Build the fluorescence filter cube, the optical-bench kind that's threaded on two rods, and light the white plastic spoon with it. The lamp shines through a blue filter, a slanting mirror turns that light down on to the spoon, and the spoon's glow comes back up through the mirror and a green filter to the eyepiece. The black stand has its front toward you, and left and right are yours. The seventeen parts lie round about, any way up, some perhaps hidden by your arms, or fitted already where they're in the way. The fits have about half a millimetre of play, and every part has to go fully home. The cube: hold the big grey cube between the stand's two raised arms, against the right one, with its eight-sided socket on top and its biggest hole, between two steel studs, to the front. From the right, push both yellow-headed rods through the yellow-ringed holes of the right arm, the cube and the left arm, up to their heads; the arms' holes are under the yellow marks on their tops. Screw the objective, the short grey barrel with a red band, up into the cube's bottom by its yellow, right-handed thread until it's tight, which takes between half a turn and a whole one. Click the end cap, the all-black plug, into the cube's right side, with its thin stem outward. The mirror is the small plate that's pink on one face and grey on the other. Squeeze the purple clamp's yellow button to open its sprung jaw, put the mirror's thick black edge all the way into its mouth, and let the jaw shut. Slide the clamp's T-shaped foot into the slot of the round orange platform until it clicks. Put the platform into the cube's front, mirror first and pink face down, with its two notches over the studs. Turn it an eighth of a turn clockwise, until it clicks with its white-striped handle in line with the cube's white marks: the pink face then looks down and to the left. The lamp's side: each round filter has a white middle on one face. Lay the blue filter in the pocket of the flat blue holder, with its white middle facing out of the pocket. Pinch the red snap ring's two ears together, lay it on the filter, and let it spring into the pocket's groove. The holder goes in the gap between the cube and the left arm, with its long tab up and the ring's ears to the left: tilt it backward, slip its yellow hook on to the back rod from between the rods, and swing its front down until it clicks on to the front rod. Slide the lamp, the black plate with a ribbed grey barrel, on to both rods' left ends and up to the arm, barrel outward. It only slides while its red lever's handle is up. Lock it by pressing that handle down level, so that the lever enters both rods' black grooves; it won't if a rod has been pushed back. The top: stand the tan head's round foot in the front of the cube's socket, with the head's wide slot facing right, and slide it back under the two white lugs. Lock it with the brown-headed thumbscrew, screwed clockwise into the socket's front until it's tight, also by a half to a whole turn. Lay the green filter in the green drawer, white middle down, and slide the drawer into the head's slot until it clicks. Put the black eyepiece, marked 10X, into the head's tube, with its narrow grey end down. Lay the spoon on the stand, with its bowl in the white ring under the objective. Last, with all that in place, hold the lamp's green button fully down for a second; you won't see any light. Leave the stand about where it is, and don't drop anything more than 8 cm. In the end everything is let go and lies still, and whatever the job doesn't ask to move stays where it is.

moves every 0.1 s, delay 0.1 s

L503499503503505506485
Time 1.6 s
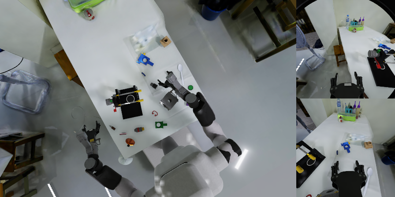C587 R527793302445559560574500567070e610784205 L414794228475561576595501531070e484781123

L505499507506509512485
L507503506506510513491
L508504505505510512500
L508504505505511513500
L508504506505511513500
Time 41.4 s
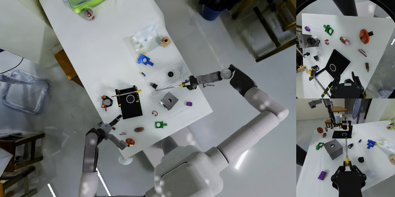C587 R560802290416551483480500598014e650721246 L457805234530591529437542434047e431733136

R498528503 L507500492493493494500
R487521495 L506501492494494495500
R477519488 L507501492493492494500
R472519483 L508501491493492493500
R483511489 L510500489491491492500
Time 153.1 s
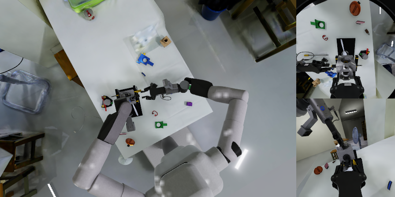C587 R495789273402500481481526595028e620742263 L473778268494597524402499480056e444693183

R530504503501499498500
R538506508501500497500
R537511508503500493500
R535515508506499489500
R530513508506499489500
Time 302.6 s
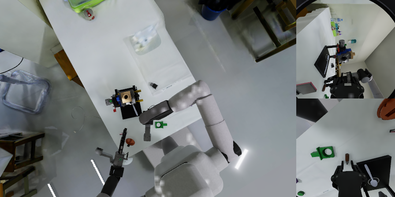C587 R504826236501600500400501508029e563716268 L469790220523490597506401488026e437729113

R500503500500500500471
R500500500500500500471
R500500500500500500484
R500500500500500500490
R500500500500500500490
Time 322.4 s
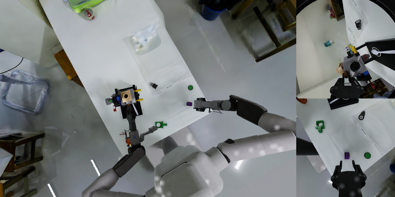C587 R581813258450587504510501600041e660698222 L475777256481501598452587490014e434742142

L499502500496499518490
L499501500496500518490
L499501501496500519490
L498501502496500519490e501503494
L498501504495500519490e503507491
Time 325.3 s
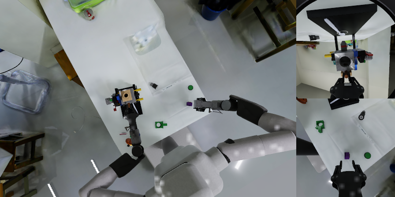C587 R581813258450587504510501600041e660698222 L475777257480502598403489480014e433737146

L500500500497500517490e501502500
L500500500497500516490
L500500500497500516490
L500500500496500516490
L500500500496500517490
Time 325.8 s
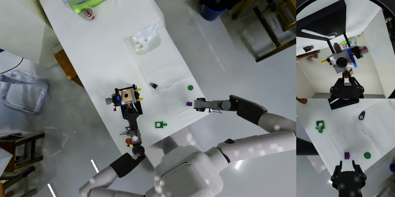C587 R581813258450587504510501600041e660698222 L476777257479502598411459481015e433737147

L500500500498500510490
hold
hold
hold
L499500500500500500514
L499500500500500500511
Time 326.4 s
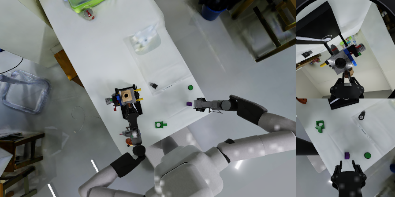C587 R581813258450587504510501600041e660698222 L476777257479502598416449483016e432736149

L500500500500500500509
hold
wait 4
L502500489496500499500
L505499479492500498500
L498506482487504496500
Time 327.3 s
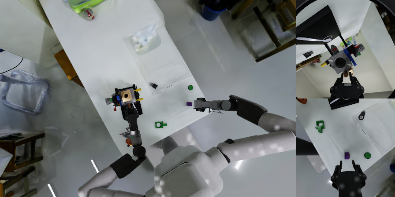C587 R581813258450587504510501600041e660698222 L476777254478506597416449484025e432735146

L490513490485507494500
L481513492485506495500
L482513491484506495500
L483514489483506495500
L483512488484505496500
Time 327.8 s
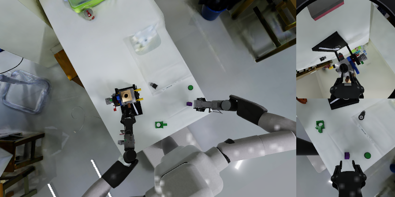C587 R581813258450587504510501600041e660698222 L472786248493537593410457510025e430723132

L484512486483503496533
L484513485483502496533
L485512482483500497521
L486514479482498497505
L490513478483497497500
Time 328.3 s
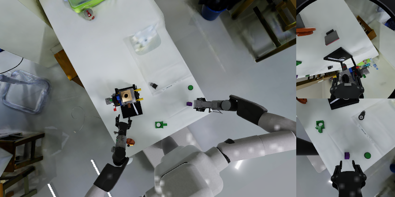C587 R581813258450587504510501600041e660698222 L466795238501566575408471526057e431717124

L490512476483495497500
L492511473484492496500
L494510473485490496500
L496508472486489496500
L498506473487489496500
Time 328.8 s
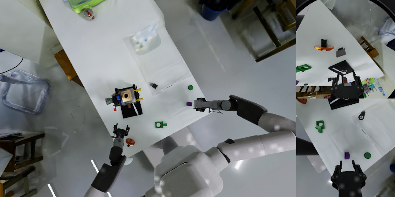C587 R581813258450587504510501600041e660698222 L462802223498586551403486520057e431715123

L499503485493494498500
L499501487494494498500
L499501482492491496500
L499501483493492497500
L499500491497495499500
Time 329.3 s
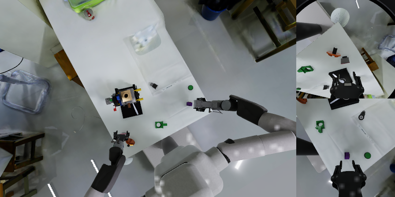C587 R581813258450587504510501600041e660698222 L461804213497593536400494506057e431715122

L501499493498496498500
L501499491497496497500
L500499491497496498500
L500499493497496499500
L500499494498496499500
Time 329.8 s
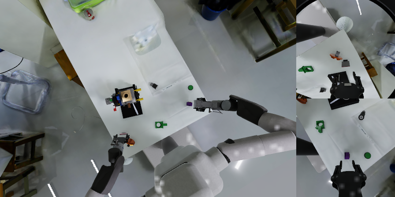C587 R581813258450587504510501600041e660698222 L462805208498595530400498499057e432715121

L500499494498497499500
L501499494498497498500
L501499495498497499500
L499499498
hold
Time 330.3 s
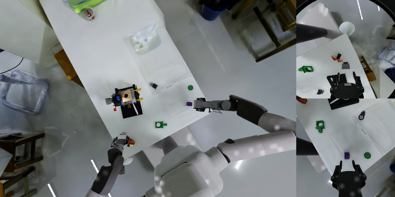C587 R581813258450587504510501600041e660698223 L462805205498597526400499493057e432715120

hold
hold
R494509501 L501510504501501499500
R489517502 L500519506
R489519500500501500500 L500522503
R492516499 L501518502
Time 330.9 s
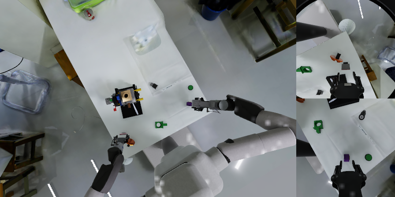C587 R578817259450586505510500599041e659701226 L461809207498596527400500494057e431716122

R495511498 L501513501
R496509499 L501511500
R497508500 L501510500
R497508499 L501509500
R498507500 L501508500
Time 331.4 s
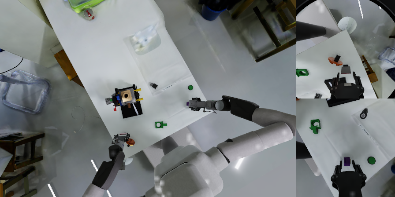C587 R575822259450586506511500599041e658705232 L461814208498596527400500494057e430717126

R498507500 L501508501
R498507500 L501508501
R498506499 L500507500
R500504499499500499460 L500505499500501500460
R501502500499500499460 L501502498500501500460
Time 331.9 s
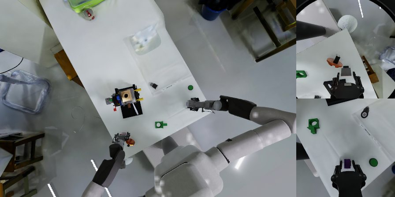C587 R574825259450586505511500599035e657707234 L461817209498596527400500494052e430718128

R500501500500500500472 L501501498499500500460
R500500501500500500477 L501501498499500500460
R501500500500500500477 L501501499500500500460
R501500500500500500477 L500501499500500500460
hold
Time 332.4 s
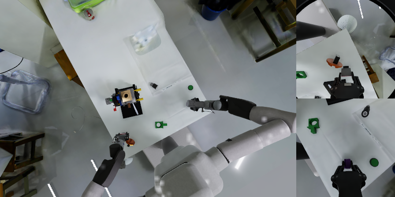C587 R574825259450587505511501599024e657708235 L461817209498596527400500494043e430718128

L501501498
L501501498
L500501498
L500501498
L500501499
L501501499
L501501498
L501501498
L501501499
L500501499
L500501498
L500501498
L501501498
L501501499
L501501499
L500501499
L500501498
L501501498
L501501499
hold
L501501499
L500501498
L500501498
hold
L502486500500499498490
L503471501500499496490
L501463506501499497490
L504471510502498492490
L510479514503496485490
L509483515502494483490
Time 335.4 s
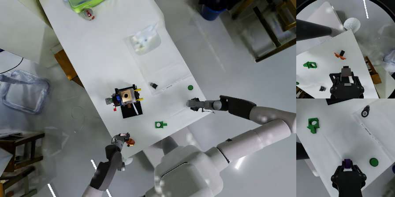C587 R574825259450587505511501599024e657707234 L465806210510596527401512492043e431715124

L509484514502495483490
R498485500500500501490 L508486513502496486490
R496470499499500502490 L506489510501496488490
R493462502500500503490 L506490509501496488490
R495476503 L503494506501498493490
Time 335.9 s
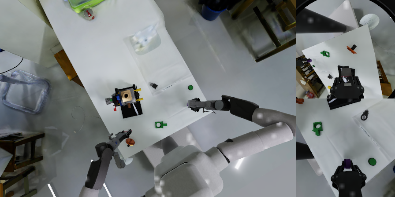C587 R574818258449586503510503599024e658705231 L471798216534589531409539485043e431715123

R485481501499499509490 L505493507501498492490
R474479496496498515490 L511488510501496486490
R483485499497499510490 L506491508501497490490
R483485499497499510490 L506492508501497490490
R475479497496498515490 L511488511501496485490
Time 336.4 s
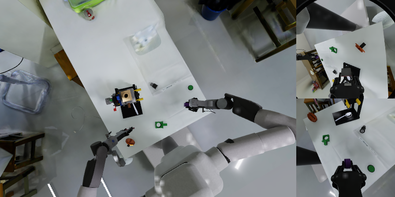C587 R566808257436576499508508599024e659703227 L475794220548581534419556482043e431715124

R482486498498499511490 L506492508501497490490
R482486498497499510490 L506492507501497490490
R474480496495498515490 L511487510501496485490
R481485498497498511490 L506492508501497490490
R482486497497499510490 L506492508501497490490
